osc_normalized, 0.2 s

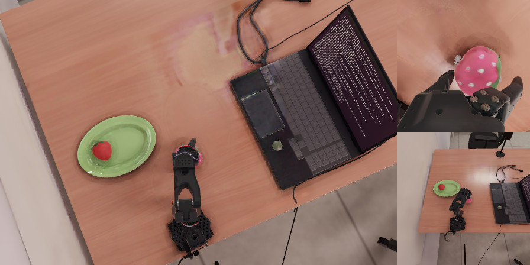R 145 -65 26, 2 0 -100, 69 -73 1, 74. Camera -96 15 1587, 19 -9 -98, -44 -90 0

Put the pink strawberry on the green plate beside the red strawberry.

[-0.001, 0.000, -0.005, 0.008, 0.018, -0.005, 0.42]
